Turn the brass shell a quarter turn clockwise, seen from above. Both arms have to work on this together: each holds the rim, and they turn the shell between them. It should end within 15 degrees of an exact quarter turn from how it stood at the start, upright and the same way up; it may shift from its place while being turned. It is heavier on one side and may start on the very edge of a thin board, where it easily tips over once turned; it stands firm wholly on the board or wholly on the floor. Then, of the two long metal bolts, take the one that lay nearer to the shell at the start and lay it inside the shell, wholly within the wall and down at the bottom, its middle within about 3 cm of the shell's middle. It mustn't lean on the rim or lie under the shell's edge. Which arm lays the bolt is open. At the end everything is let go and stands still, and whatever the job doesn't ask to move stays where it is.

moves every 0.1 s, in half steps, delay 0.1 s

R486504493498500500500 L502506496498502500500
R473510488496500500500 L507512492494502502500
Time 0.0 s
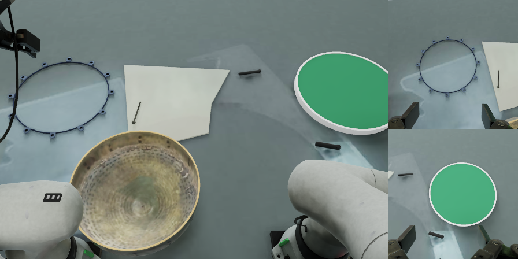C555 R626630401500588548600496506088e572574262 L404631391496587549600504502088e428586240

R444520472490502499500 L511524483488504501500
R417526458486502501500 L518534475482506503500
R384532439482506501500 L526544468476510504500
R365536424482506499500 L531552464472514504500
R352540413482508499500 L535558460467516506500
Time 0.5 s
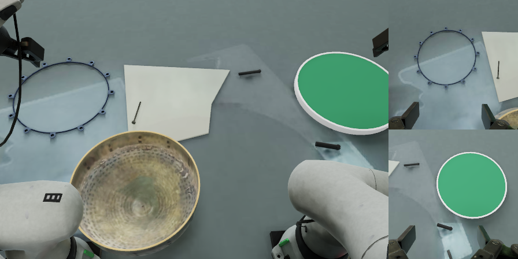C555 R615635398499592540600498508088e570576260 L406636387496591541600504501088e428585241

R348542409484508499500 L537560461466516505500
R346544408484508501500 L537562461466516505500
R346546412484508503500 L535562460466516505500
R346548414484508503500 L535562460466518505500
R348548418484508503500 L535560460466518505500
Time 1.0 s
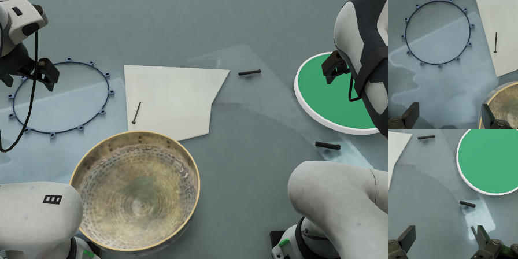C555 R584645382501597523600498505088e565588248 L412648379496598520599506492088e426581245

R352550419482508503500 L535560460466518505500
R354552419482506503500 L533560458466516505500
R355554421482506503500 L533562458466516503500
R357556421480508503500 L533562458466516503500
R359558423480508501500 L533562458466516503500
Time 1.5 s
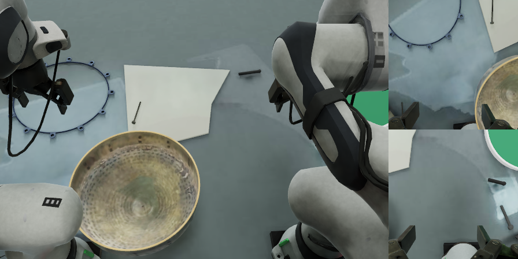C555 R556656368501600509600499503088e570594243 L417660371494600500598506483088e424575252

R361560424478508500500 L535562458464518503500
R361564426476508502500 L537562459464518503500
R361568428474508502500e501450534 L537564459464516501500
R359574427470508502500e488432551 L537564461464516501500
R357574433470508502500 L539564459464516501500
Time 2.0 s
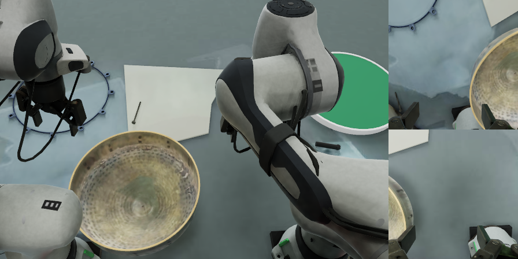C555 R534667355501600498600499501088e574593244 L421670364490598483597505475088e423569261

R368570444472506502500 L537558463466514499500
R377564451474506502500 L535552466468512500500
R397556460480506503500 L530542474478508498500
R412548467486506503500 L527532482486506497500
R434534477492506503500 L525520492494504496500
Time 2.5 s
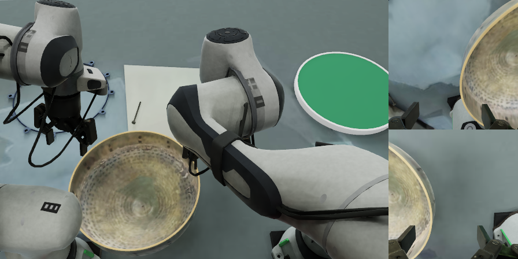C555 R514680345502599486600498500088e570583252 L425681358486593466595502468088e423563273

R449524484496506504500 L522512498
R465512491498506504500 L518506499
R474504496498504504500 L516504499
R480500499498504504500 L516504499
R482500501498504504500 L516504499
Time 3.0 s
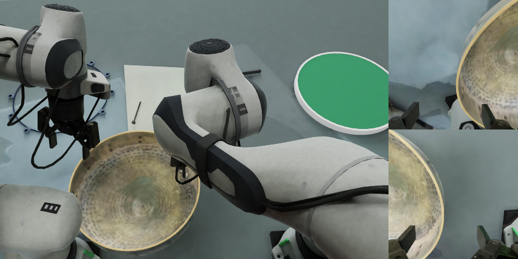C555 R509683343502599483600498500088e569579257 L426683357486592464595501467088e423562276

R482500501498506504500 L516504499
R482500501498506504500 L512504499
R484500499498504504500 L506502498
R490500499 L502502500
R494502502
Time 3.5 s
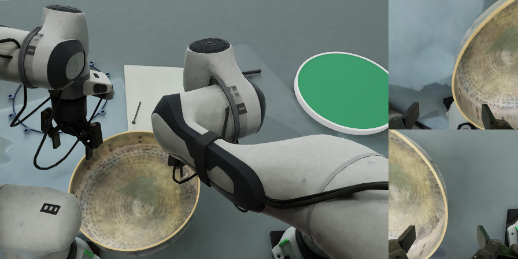C555 R507683343500598483600500498088e569578257 L428683357487593464594500467088e422562276

hold
hold
hold
hold
hold
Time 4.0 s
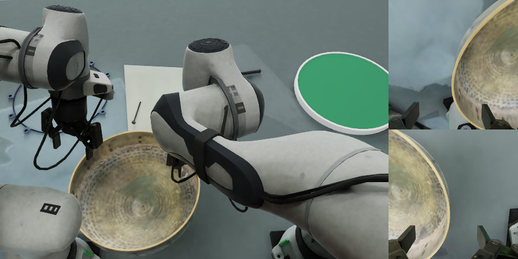C555 R506684343500598482600500498088e568577258 L428684357488593465594500466088e422562276

hold
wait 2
R502516500 L500518500
R502536500 L502536500
R502554502 L502554500
R506564500 L502562498
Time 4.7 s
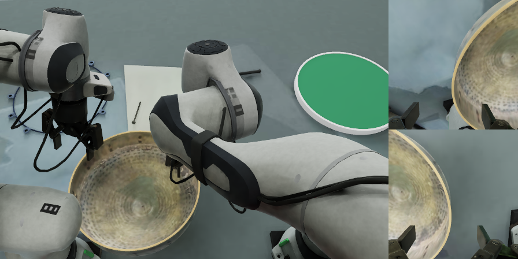C555 R505685343499599483600500497088e567577259 L428686357488593466594500466088e423562277

R508564499 L502562498
R508554499 L502554498494500502500
R508540499 L502540500494498504500
R508532499 L502534502496498504500
R508528501 L502528502
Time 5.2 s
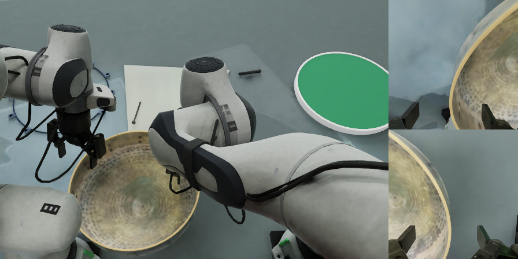C555 R505694343500599483600499496088e564575263 L428695357488593466594499466088e423560283

R508528501e487496509 L500526502
R510528501e485498507 L500526500
R510528501 L498526500
R512528501 L498528500496496504500
R510522501 L498522500496496504500
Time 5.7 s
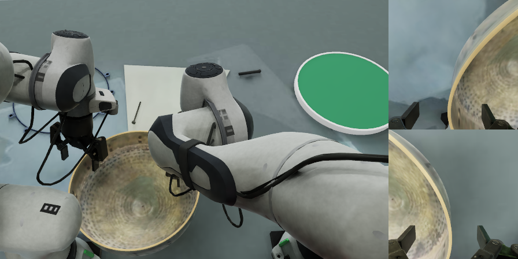C555 R505699343500599483600499495088e561574265 L428699357489593466594499465088e423559287

R510516499 L498516500496496504500
R510510499 L498512502498496504500
R510508501 L498508502498496504500
R510508501 L498506504498496504500
R510508501 L498506502498496504500
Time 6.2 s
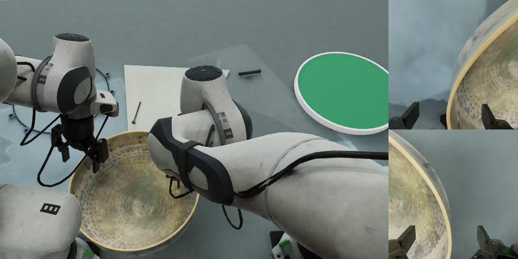C555 R505700343500598483600499496088e561574265 L429700357489593466594498465088e424559289

R508506501 L498506502498496504500
R506504500 L498504504
L498502504
L498498506
L498496506
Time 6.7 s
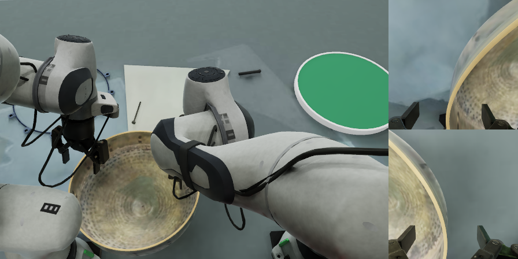C555 R506701343500598482600500498088e561573266 L429701356488593464594499467088e424558291

L498496504
L496496500
L496498498
L496498498
L496498498
L496498498
L496498498
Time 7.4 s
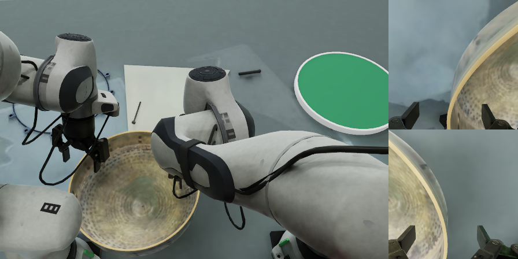C555 R506701343500598482600500498088e561573266 L429701357488593464594499467088e424558291

L498498498
L498498496
L498498496
R500500498500500500460 L498498496500500502460
R500500498500500500460 L500498498500500500460
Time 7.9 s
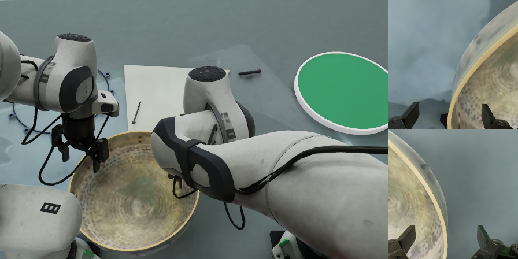C555 R506701343500598482600500498088e561573266 L428701357488593464594500467087e424558291

R500500498500500500460 L500498498500500500460
R500500498500500500460 L500498500500500500460
R500500498500500500460 L500498500500500500460
R500500498500500500460 L500498500502500500460
R500500498500500500466 L500498500502500500468
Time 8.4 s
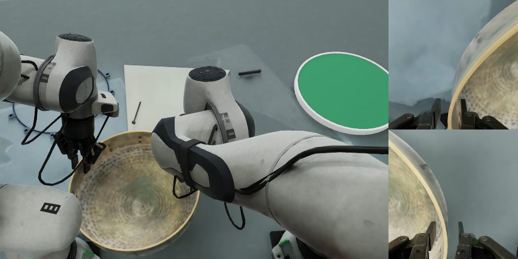C555 R506701343500598482600500498019e561573266 L428701357487592464594500467017e424558291

R500500498500500500481 L502498500502500500483
R506502498500500498491 L498498500502500500494
R510504499500500498495 L498498502502500500495
R510504499500500498495 L498498500502500500495
R510504499500500498495 L498498500502500500495
R510502499
R510502499
R510502499
R510502499
R510494499 L498490500
R510486499 L498482500
R510476497500502498495 L500472506502502500495
R510464497500504496495 L501460512502504500495
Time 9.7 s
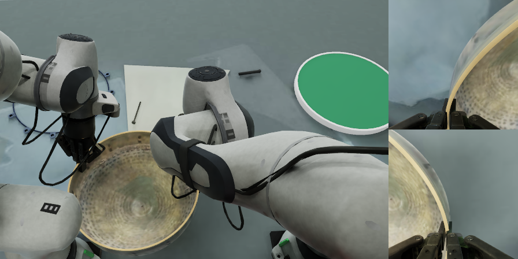C555 R505700343498598482600501498005e561573266 L429701357487592464594500466005e424558291

R511462493500514496495 L508458533502514500495
R511462491502524494495 L514458557502524500495
R509466485504536494495 L526464584502536498495
R507472480509544493495 L535472601502546498495
R507476482508538495495e529568410 L532480589498540498495
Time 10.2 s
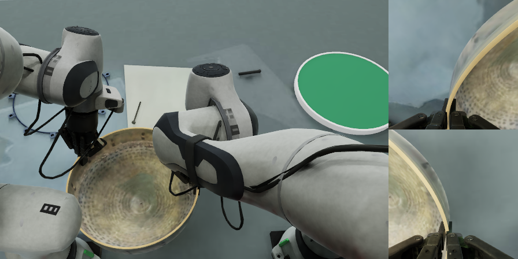C555 R505698340496598479599501487005e564573265 L430697361483593467590502457005e424558291

R503480480508542495495 L539490591496544498495
R502482478508548495495 L547494598494548498495
R499484484508542495495 L540494587496540498495
R493486483510546495495 L547494592496544498495
R488486479508550495495 L553496594496550498495
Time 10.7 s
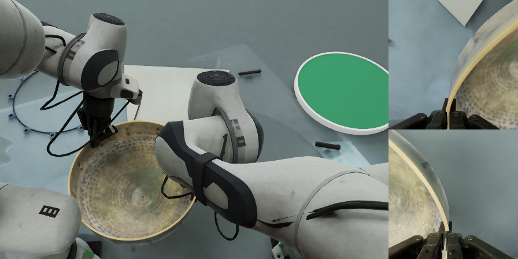C555 R503697335492598480594500465005e569579257 L436696374475593472578502437005e426558301

R489488483508542495495 L544494579496542498495
R483486481508546495495 L552494580496546498495
R478488478506550496495 L558492583496550498495
R464488473506558496495 L568492585498558498495
R458488473506562496495e521580433 L576492586498562498495
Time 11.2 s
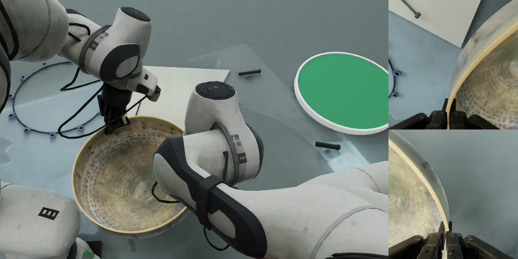C555 R499696330488598483580499439005e573585250 L445696386468593480557501418005e429559312

R452488474506564496495e515580437 L582492580498564498495
R446488476506564496495 L585490574496564500495
R440486477506564496495 L585490566496564500495
R433486479504566496495 L586490559496564500495
R427486485504566498495 L586490551496564500495
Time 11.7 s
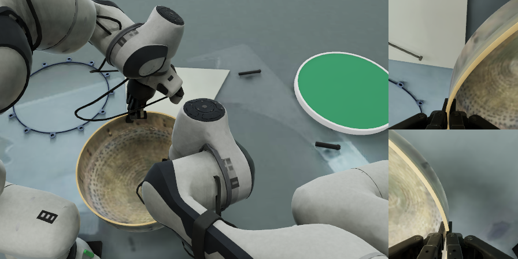C555 R490696324486598489554498416005e575591245 L459696396463593492524501403005e433560319

R421488488504566500495 L585490544498564500495
R414488494504566500495 L585488538498564500495
R412488499504564500495 L584488532498564500495
R430488503504550500495 L562488527498548500495
R433490507504546502495 L557490520498544500495
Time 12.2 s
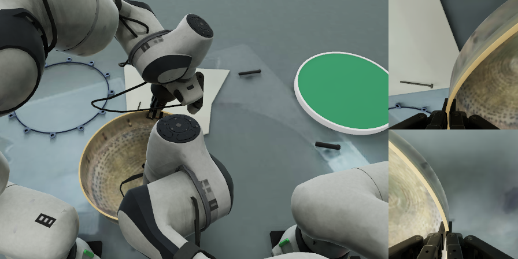C555 R480696321484599494525498403005e572595242 L472697398462592504492501400005e436561322

R437490509504542502495 L553490516498540500495
R441490510504540502495 L549490514498538500495
R447498510504534502495 L543498513498532500495
R455504511504528502495 L535504513498526500495
R463506509504524504495 L529506512498520498495
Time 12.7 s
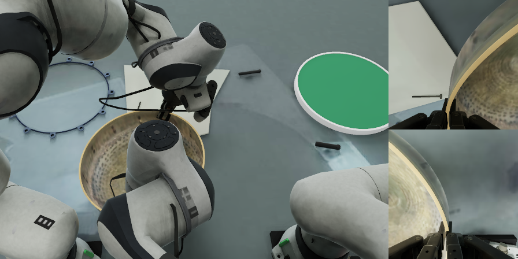C555 R473697321484599497507498400005e566598241 L479697398463592511475501403005e437562322

R469508510504518504495 L523508512496516498495
R473508508504516504495 L519508511498514498495
R475508508504514504495 L515508513498512500495
R477512508504514502495 L515510513498510500495
R479516506504512502495 L515516511498510498495
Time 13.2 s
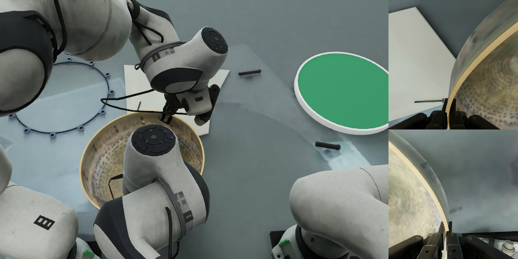C555 R471699321483599498503498400005e564599241 L480699399463592512470501405005e438562323

R484514505504512500495 L515514511498508498495
R486512503502510500495 L515514509498508498495
R488510503502510498495 L515512509496506498495
R488508503502510498495 L516512507496506498495
R486508503502510498495 L516510507496506498495
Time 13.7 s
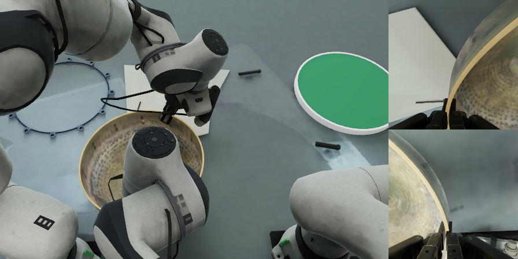C555 R470700322482598499502499400005e563600241 L480700399463592513469501405005e438562324

R486508503502510498495 L516510507496506498495
R488508501502510498495 L513510509498506498495
R492506501502506498495 L511508509
R498504498 L507504509
R500504496 L506506506
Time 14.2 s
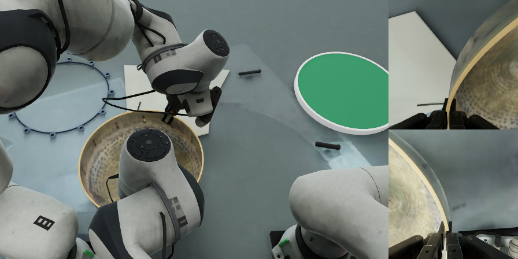C555 R468700322483598501497500400005e562602239 L482700399464592513467500406005e438563325

R502504496 L506506506
R502504496 L504506506
R502504494 L504506506
R502504494 L504506504
R502504494 L504506504
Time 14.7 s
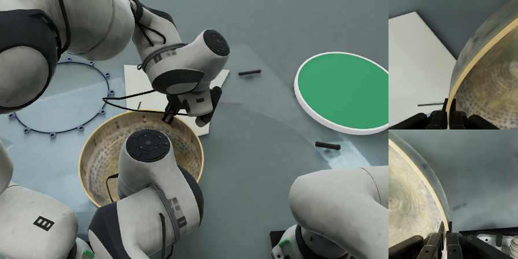C555 R468700323483598501497501400005e562604239 L482700399464592513467500406005e438563325

R502504494 L504506504
R502504494 L504506504
R502504494 L504506504
R502504494 L504506504
R502504494 L504504504
R502504494498498500535 L504506504498500498535
R502504494498498500535 L504506504498500498535
R502504494498498500535 L504504504498500498535
R500496504502498502523 L500508496498500500523
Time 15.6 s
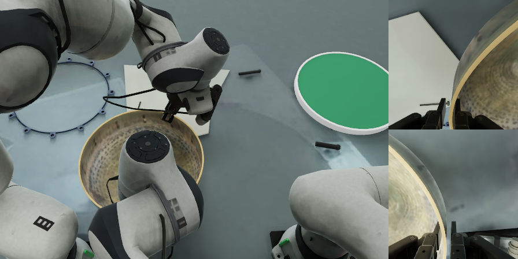C555 R469702321484599499497499400030e562604239 L482700402465593514467501406029e438563325

R495488510502500502510 L499512486496500502511
R495486510 L499512482
R495488510 L499508484
R497490508 L501502488
R500494506 L499498492
